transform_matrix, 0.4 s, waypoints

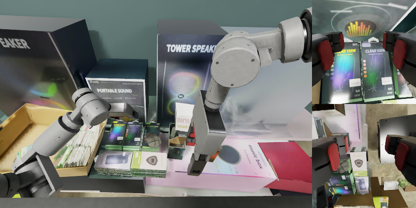R 407 -162 259, 0 0 -100, -99 13 0, 106. L 717 169 157, 55 -13 -82, -12 -99 7, 106. Base. Camera 133 1 803, 74 -2 -67, -1 -100 2
right matrix: -0.126 -0.992 -0.002 0.407 -0.992 0.126 -0.001 -0.162 0.001 0.002 -1.000 0.259; gripper: 0.106
left matrix: 0.825 -0.125 0.552 0.717 -0.065 -0.990 -0.127 0.169 0.562 0.069 -0.824 0.157; gripper: 0.106
base: 0.000 0.000 0.000

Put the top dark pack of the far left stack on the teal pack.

right matrix: -0.126 -0.992 -0.002 0.406 -0.992 0.126 0.000 -0.162 0.000 0.002 -1.000 0.258
left matrix: 0.783 -0.124 0.610 0.729 -0.059 -0.990 -0.127 0.165 0.619 0.064 -0.782 0.148
